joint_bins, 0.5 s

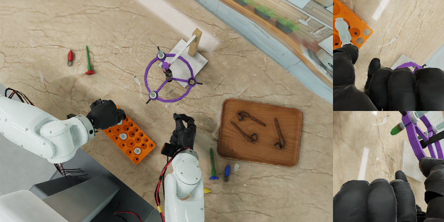R joints -77 -47 49 -102 67 34 -24, 461 -89 107, 48 88 -5, -26 19 95, 30, tips -30 -114 188, -11 -157 200, -24 -119 109, -11 -114 98, 0 -120 88. L joints 53 -41 -13 -134 81 27 -66, 329 85 142, 1 18 -98, 98 -20 -3, 25, tips -41 135 200, -32 162 194, -32 128 106, -16 126 95, -5 130 83. Camera 352 -123 1292, 9 6 -99, 61 -79 0

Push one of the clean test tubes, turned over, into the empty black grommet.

135 155 103 110 73 114 153 87 128 128 128 128 128 128 128 128 128 128 128 128 128 128 128 128 128 128 128 128 128 128 78 128 128 128 128 129 128 128 128 128 128 128 128 128 128 128
